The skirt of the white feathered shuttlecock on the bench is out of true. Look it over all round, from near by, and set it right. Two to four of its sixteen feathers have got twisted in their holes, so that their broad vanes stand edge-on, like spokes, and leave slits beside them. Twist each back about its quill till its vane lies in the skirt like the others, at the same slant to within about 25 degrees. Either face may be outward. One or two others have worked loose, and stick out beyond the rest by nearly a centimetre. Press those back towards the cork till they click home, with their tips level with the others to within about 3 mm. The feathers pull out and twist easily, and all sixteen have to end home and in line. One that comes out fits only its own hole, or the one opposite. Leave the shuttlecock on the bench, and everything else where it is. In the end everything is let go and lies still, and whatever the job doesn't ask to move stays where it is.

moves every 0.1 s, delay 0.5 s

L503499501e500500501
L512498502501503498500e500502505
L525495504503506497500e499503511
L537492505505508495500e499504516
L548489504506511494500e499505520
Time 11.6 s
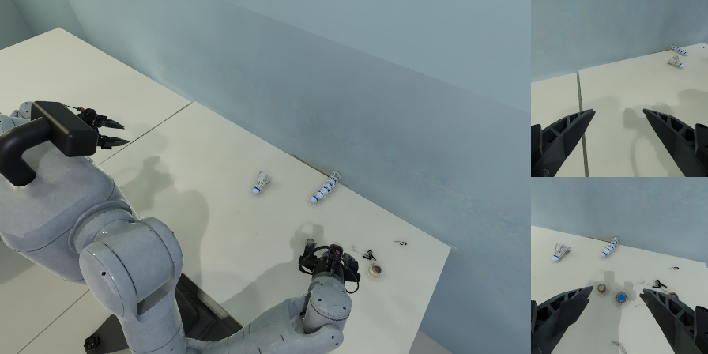C553 R547690330525558577595502468079e460675256 L374688439571558540548501412079e324663335

L558486501507514492500e499506526
L566482499508515491500e499506530
L570480494508516490500e500505534
L573477487508518490500e500503537
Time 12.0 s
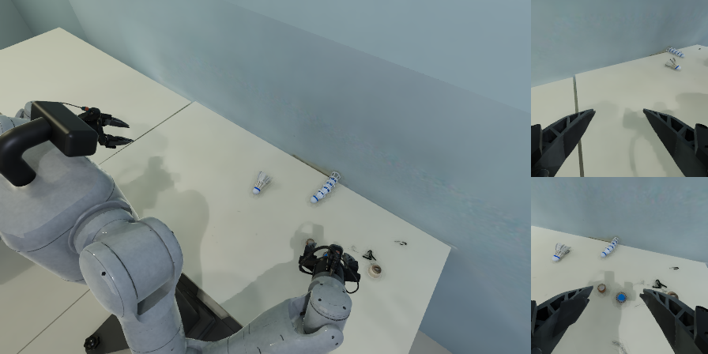C553 R547690330525558577595502468079e460675256 L380687440574555538544503410079e323663338

L574476480507518489500e501501540
L573476473507518489500e501498541
L569478466506518490500e502495542
L563480461504518490500e502492543
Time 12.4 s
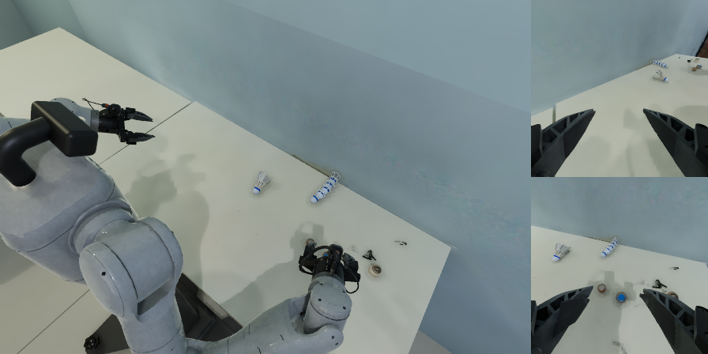C553 R547690330525558577595502468079e460675256 L404681441586542528527509404079e323665348

L555484457502517491500e503489542
L547490456501516493500e503485541
L538495456500514495500e502482540
L529500459499512496500e502479537
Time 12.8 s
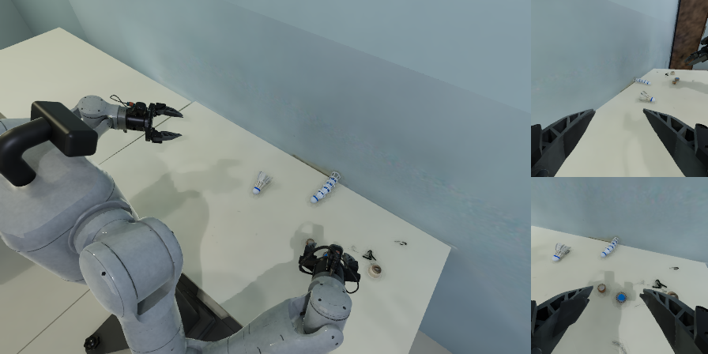C553 R547690330525558577595502468079e460675256 L433671433596526510506517402079e323665363

L521506462497510498500e501476534
L513512469496507500500e501474531
L506516476495505502500e500473527
L499520483495502503500e499472523
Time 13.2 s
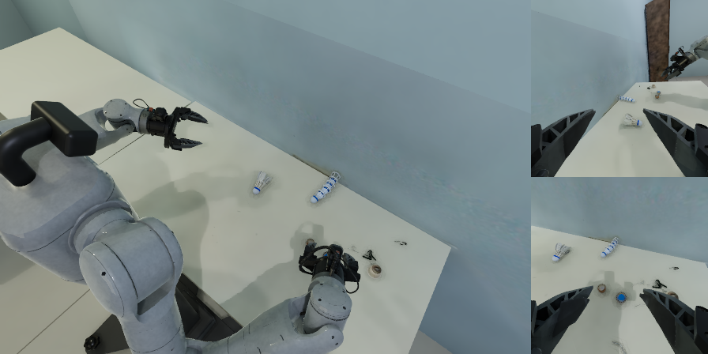C553 R547690330525558577595502468079e460675256 L454664417598514489486520403079e323660380

L494522491495500504500e498471519
L490524497495498505500e497472516
L487524504496496506500e497473513
L484523508496494506500e496474509
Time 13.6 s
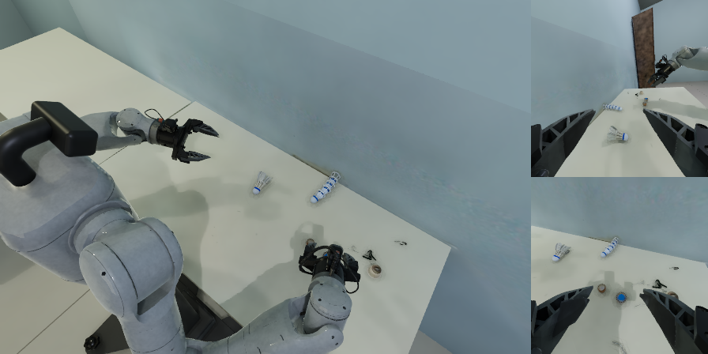C553 R547690330525558577595502468079e460675256 L462666403597509477476517404079e323650393

L482521511496493505500e496476507
L482519511497494505500e496479505
L483516512498494505500e497482503
L486512512498494503500e497486502
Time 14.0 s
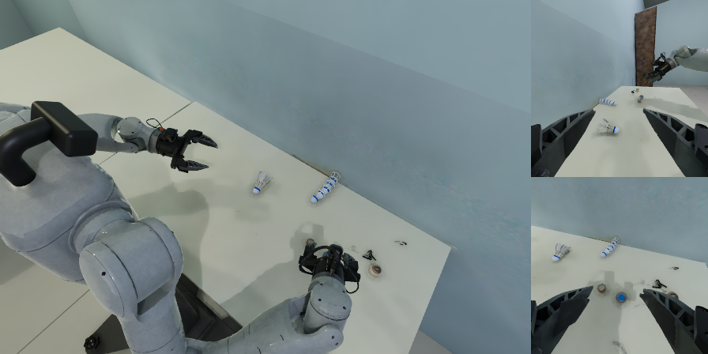C553 R547690330525558577595502468079e460675256 L459674400597512478477508403079e323639400

L489509508498496502500e498490501
L493506505e499494500
L497502504e499497500
L499500502
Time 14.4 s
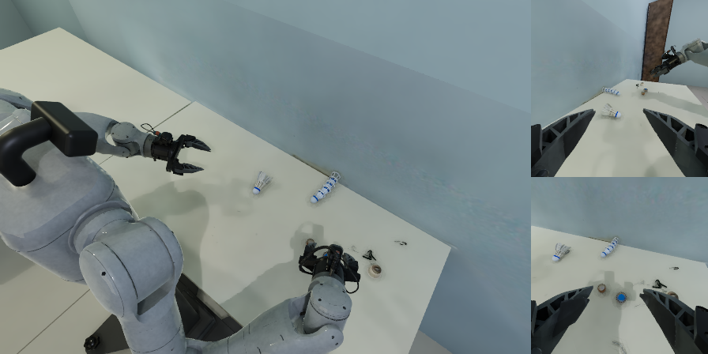C553 R547690330525558577595502468079e460675256 L453682405597518486486502401079e321630403

hold
hold
hold
R500500501e500500500
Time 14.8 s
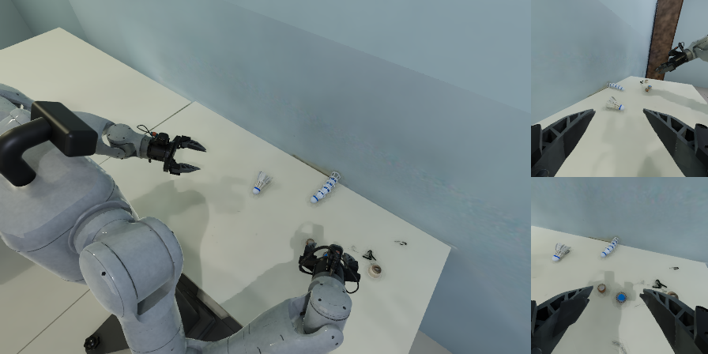C553 R547690330525558577595502468079e460675256 L449685408597520490490500400079e320627403

R500499505e501500501
R501499511501500499500e501501501
R501497518502500497500e502501502
R500496524503500497500e502501502
R499496529503500497500e503501503
R498496532503501497500e504501504
R496495535504501497500e504502504
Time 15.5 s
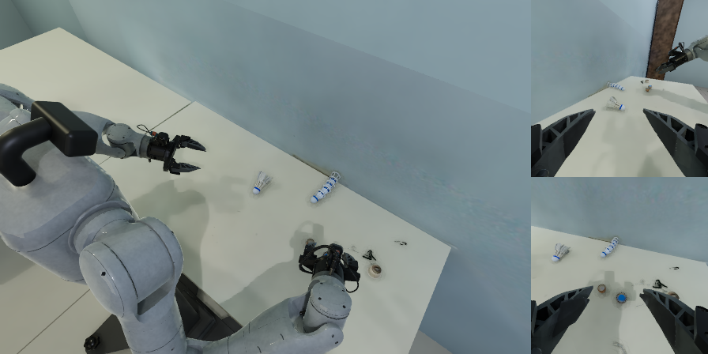C553 R547690331525558577595502468079e460675256 L449685408597520490490500400079e320627403

R493494538504501498500e504502505
R491494540504501498500e505502505
R488494542505501498500e505502505
R485495542504501499500e505502505
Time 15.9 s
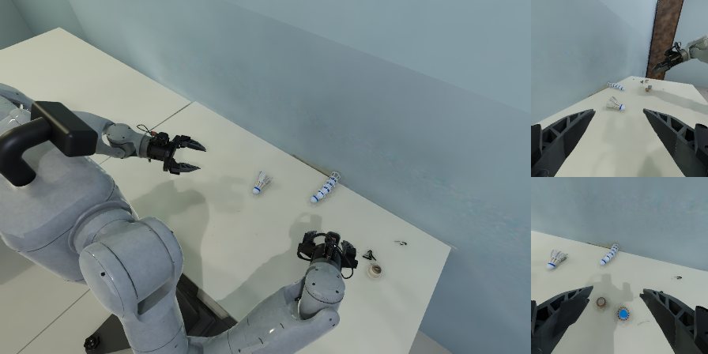C553 R548689340529554579594499466079e461675257 L449685408597520490490500400079e320626403

R481496541504501500500e506502506
R478496540504502500500e505502506
R475498538503502501500e505502506
R472499537502502502500e506502506
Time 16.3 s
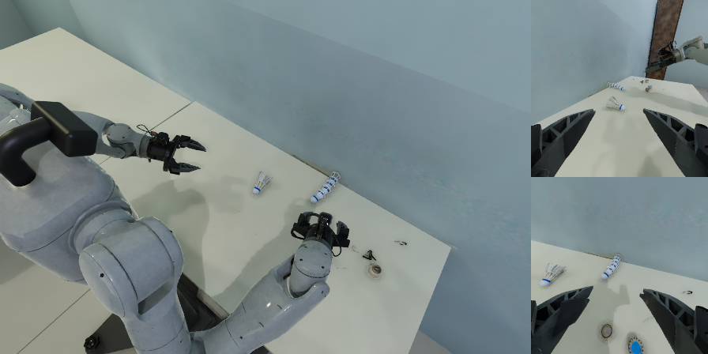C553 R546687355533548581593498463079e462676259 L449685408597520490490500400079e320626403

R470500534501502502500e506501506
R466502530500501503500e505501506
R464504526499501503500e505501506
R463506523498502503500e505501505
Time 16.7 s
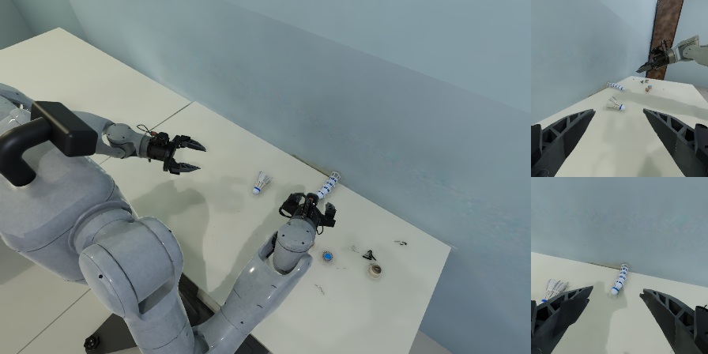C553 R539686370537544582591500459079e464676261 L449685408597520490490500400079e320626403

R462507519498501503500e504501505
R461507515497500503500e504501505
R462509510496501503500e504501505
R462509508495500502500e504501505
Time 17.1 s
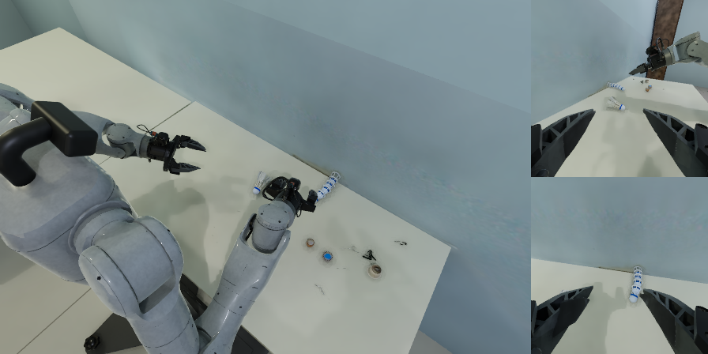C553 R528687383539545581589504455079e466677264 L449685408597520490490500400079e320626403

R463509505494499502500e504501505
R465508502495499502500e504500504
R468507499495500501500e503500503
R471508497494500501500e503500503
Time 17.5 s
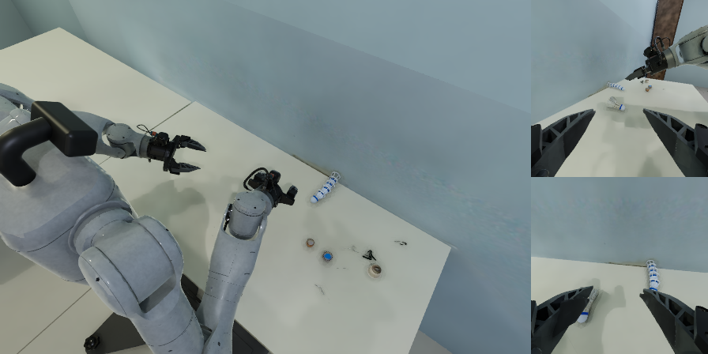C553 R514690389540550577587506451079e468677266 L449685408597520490490500400079e320626403

R473506497495499501500e503500503
R478505496496498500500e502500502
R481504496496498500500e502500501
R485504496496499500500e502500502
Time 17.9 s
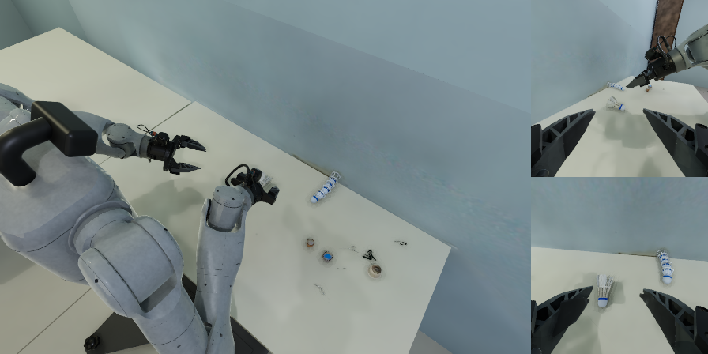C553 R500694389539557572586505450079e469678267 L449685408597520490490500400079e320626403

R489502497e502500502
R493501498e501500500
R497500499e500500501
hold
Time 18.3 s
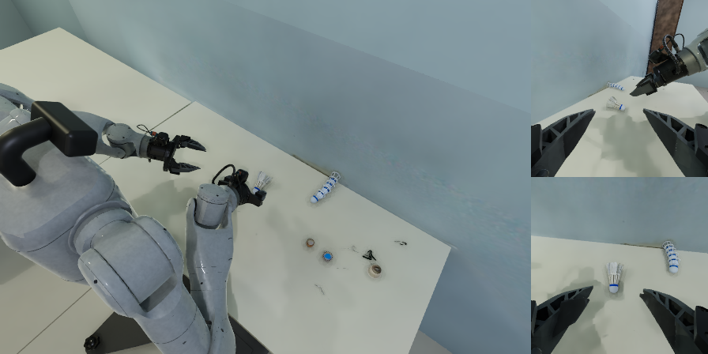C553 R491697388538562568587502450079e470678268 L449685408597520490490500400079e320626403

hold
hold
hold
R503513506499500500484
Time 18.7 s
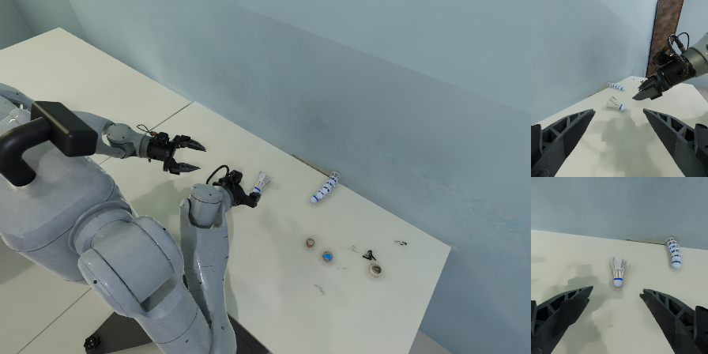C553 R487698387537564567587501451079e470678268 L449685408597520490490500400079e320626403

R507526512499500500484
R508534514499500500474
R509534514500500499482e515497509
R506521508500500499490e513497506
R503508502
hold
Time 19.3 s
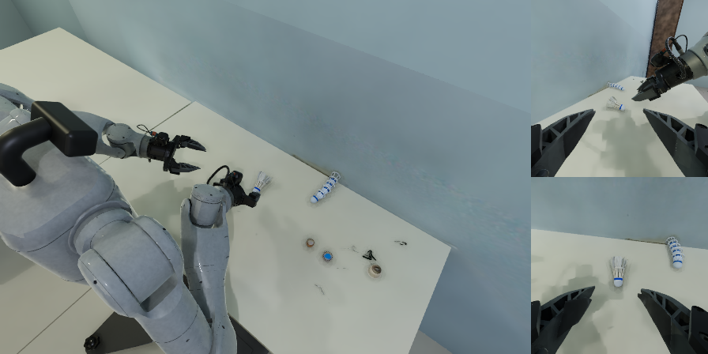C553 R487701388537564567587501451069e471678269 L449685408597520490490500400079e320626403

hold
hold
hold
R505508508
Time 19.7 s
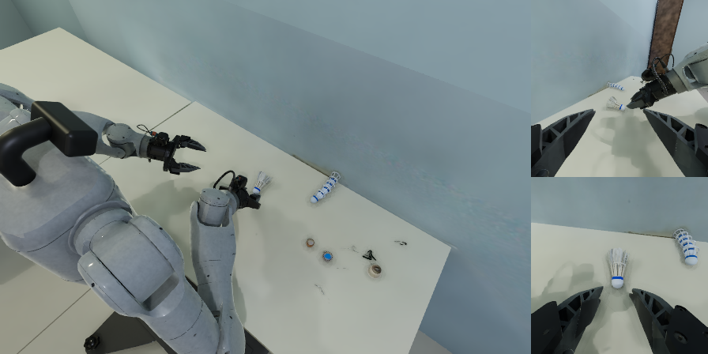C553 R490711392538564567587500450047e475677272 L449685408597520490490500400079e320626403

R509515516
R511516518499499500494
R509513517500499500494
R508511515500500500494
R507511513
R504506509500500500460
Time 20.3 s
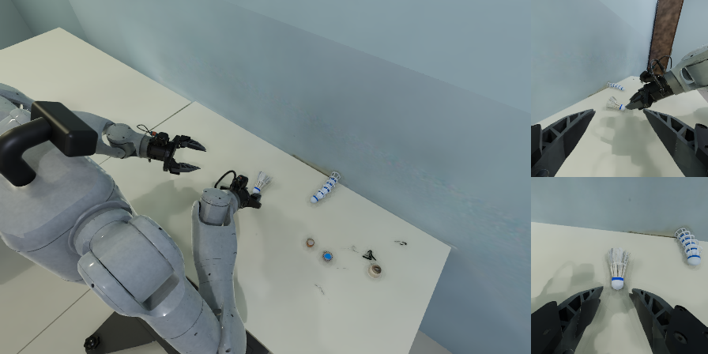C553 R491713394538564567587500451047e475677273 L449685408597520490490500400079e320626403

R501502504500500500461
R499499501501500500476
R499499501501500500480
R499500500500500501480
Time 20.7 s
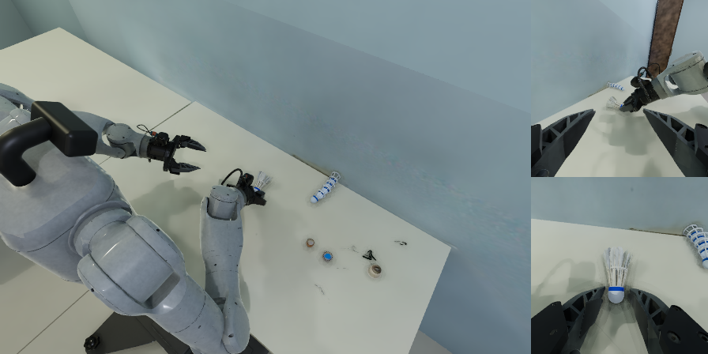C553 R495719400538565566587500451040e477678278 L449685408597520490490500400079e320626403

R499500500500500501480
hold
hold
hold
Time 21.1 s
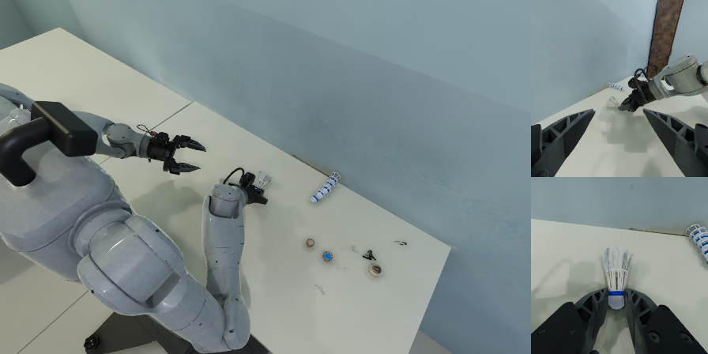C553 R496720402538564567587500451022e477678280 L449685408597520490490500400079e320626403

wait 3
R500488500 L500500500500500500487
R500476500 L500500500500500500487
R502465501502494497490 L500500500500500500479
R504462501503487495490 L500500500500500500485
R509467498504478491490 L500500500500500500479
R511472497505471489490 L500500500500500500486
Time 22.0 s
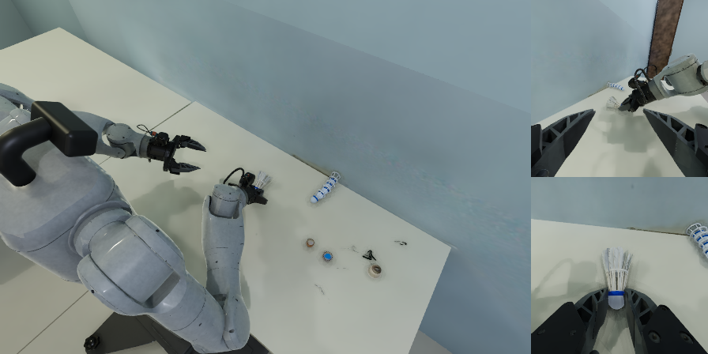C553 R495719401537565566587500451022e477678280 L449685408597520490490500400076e320626403

R514479493504468487490e556444473 L500500500500500500479
R514481494505468486490 L500500500500500500486
R516483493504468486490 L500500500500500500479
R516484493504468487490 L500500500500500500486
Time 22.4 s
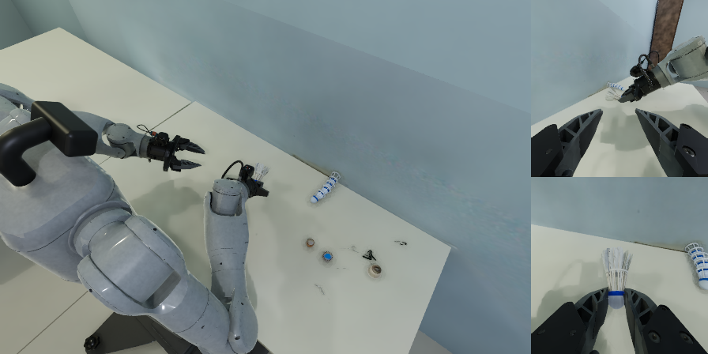C553 R495707402529561573593499464022e484673277 L449685408597520490490500400050e320626403

R518482495505469487490 L514502495500500500479
R517483495505469487490 L529503490500500500486
R517482496505469487490 L546502485
R517481497505470488490 L555502483
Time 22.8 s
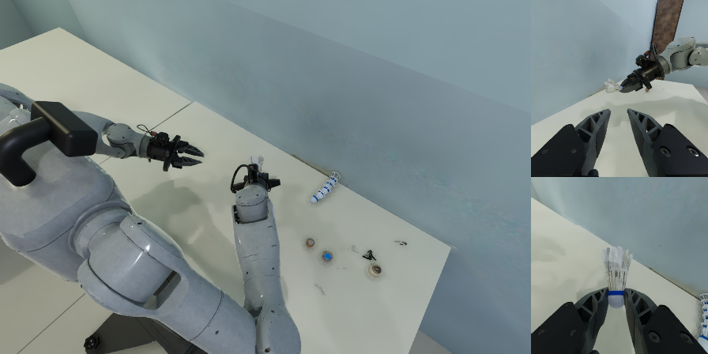C553 R496697401499551586598485510022e502655268 L449685408597520490490500400024e321627403

R516480499506470488490 L559502482
R514480500506469488490 L557503483
R514481500506471489490 L549504487
R513480502506473490490 L542504491
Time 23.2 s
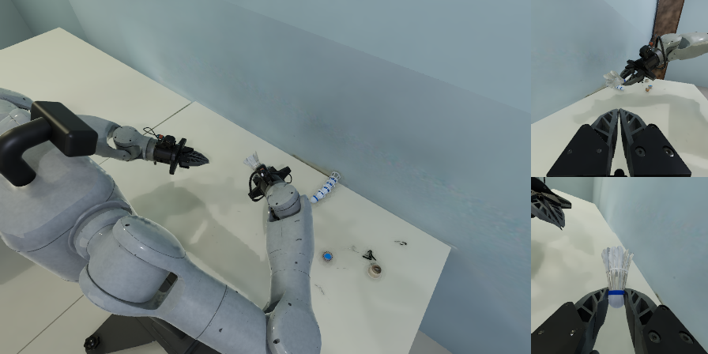C553 R499690398466547581578467552022e510645270 L456687405597521490490500400000e324634404

R509488503503486495490 L538506495
R506493505501498499490 L538507496
R502500500 L535507497
L532506498
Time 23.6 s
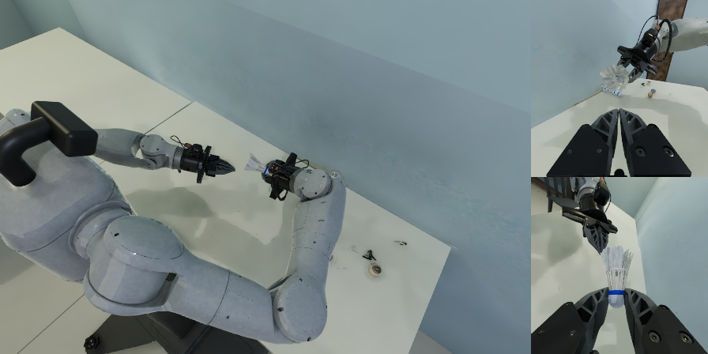C553 R502683396439550562540452578022e513644281 L479689398597521490490500400000e338654404

Re503493499 L519504500
Re503493499 L507501500
R503501500
hold
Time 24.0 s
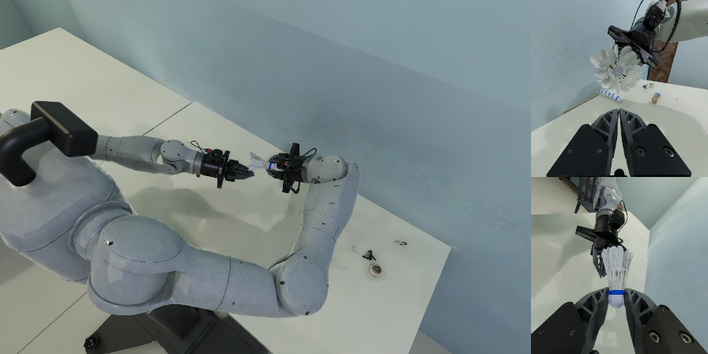C553 R504679396432551553523446581022e515642291 L494691396597520490490499401000e351663403

hold
hold
hold
hold
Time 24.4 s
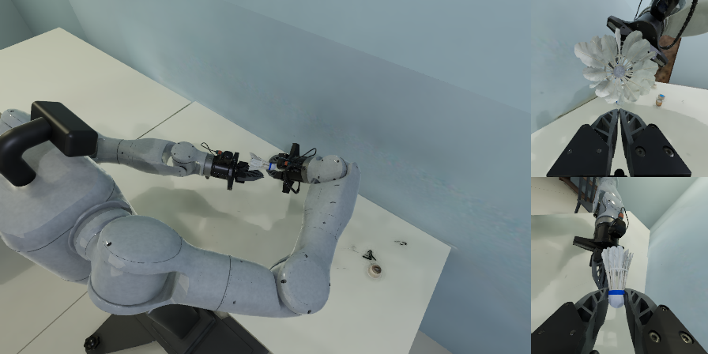C553 R505679396432552552523447582022e515641290 L500693396597520490490500400000e358666403

hold
hold
hold
L488498501
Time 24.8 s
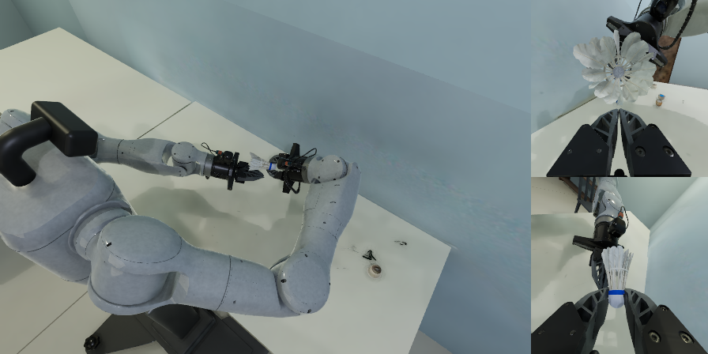C553 R505679396432552552523447582022e515641291 L500693396597520490490500400000e358665403

L476495503
L465494505
L461493504
L471482502502500505514
L484472501503500509506
L500455501505501509500
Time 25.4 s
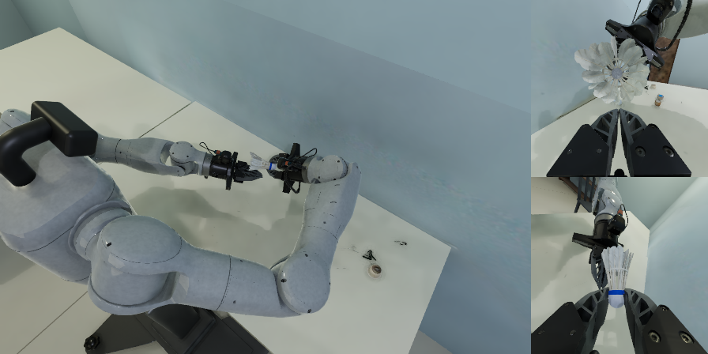C553 R505679396432552553523447582022e515641291 L498692396597520490490500401000e355664403

L507453502506501511500
L510454502506501510500
L509459501505501508505
L510478501503501503505
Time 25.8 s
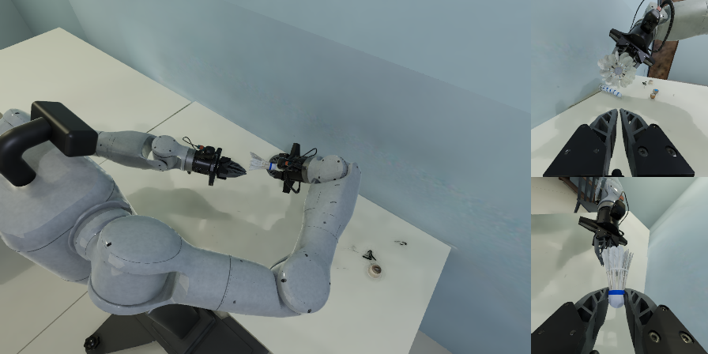C553 R505679396432552553523447582022e515641291 L485688397596526491491500400005e345657405

L513493500
L511504500
L509503499
L507500500
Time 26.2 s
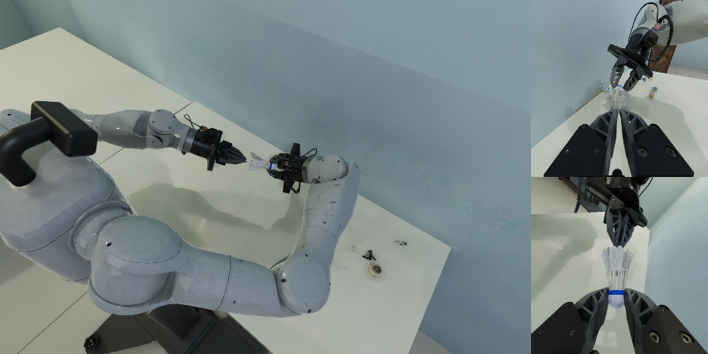C553 R505679396432552553523447582022e515641291 L487673397590543492489505401003e349653410

L505498500
L503497500500500500496
L501499501500500500496
hold
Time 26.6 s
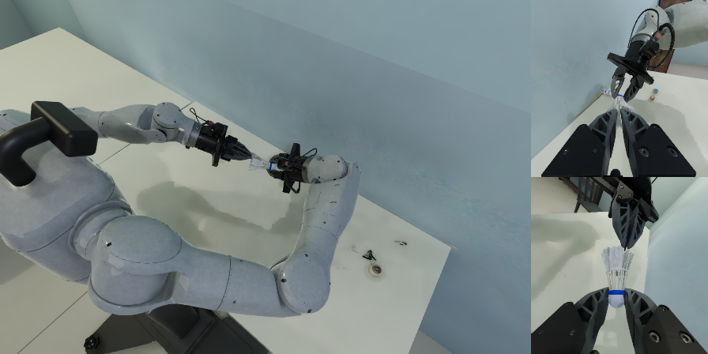C553 R505679396432552553523447582022e515641291 L491669397590544492488507401004e355653412

hold
hold
L500499500507503499500
L500499500514507499500
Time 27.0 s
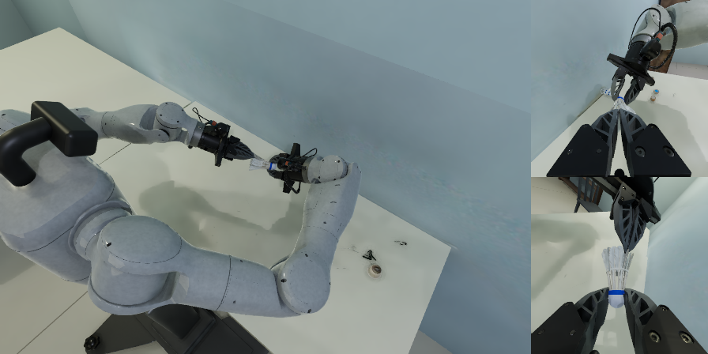C553 R505679396432551553523447581022e515641291 L493669397589544492488507401000e357654413

L500499499524512498500
L500499500530515497500
L500500499534517497500
L500500499535518497500
L499501498534517498500
L499501499533516498500
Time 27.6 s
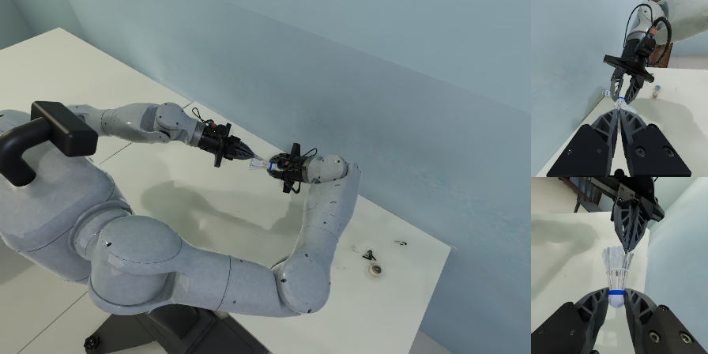C553 R505679396432551553523447581022e515641291 L493668397589544493481522404000e357651414

L499501498526513498500
L499501499519510499500
L499501499509505500514
L499500499502502500507
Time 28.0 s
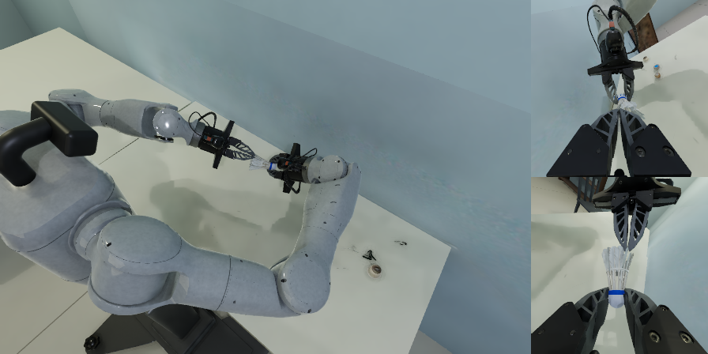C553 R505679396432551553523447581022e515641291 L493668397590543493463565433000e357642419

hold
hold
hold
hold
